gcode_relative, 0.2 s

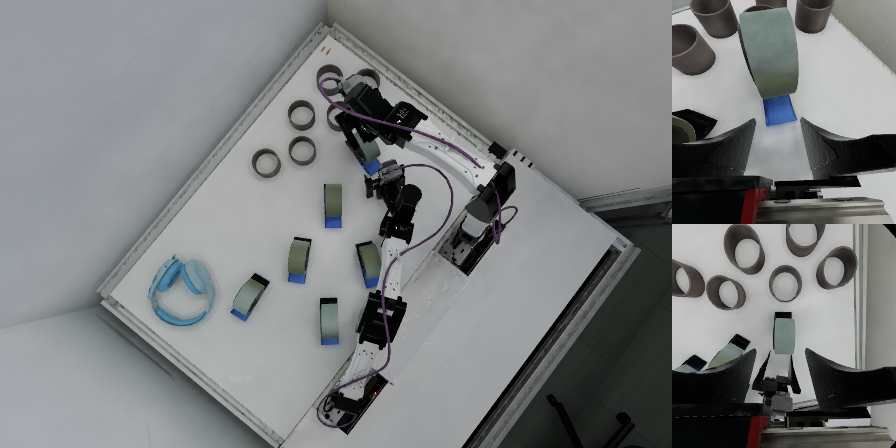R 434 -312 192, 48 -12 -87, -27 -96 -2, 79. L 337 -279 40, 82 -44 -36, -47 -88 0, 71. Camera 292 -6 1184, 4 -6 -100, -78 -62 1

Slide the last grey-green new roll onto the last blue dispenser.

T1 G91 G1 X3.7 Y-0.4 Z6.2 A-0.2 B1.1 C0.0 S80.1
T2 G91 G1 X-11.5 Y8.6 Z16.2 A0.3 B0.1 C-0.1 S79.8
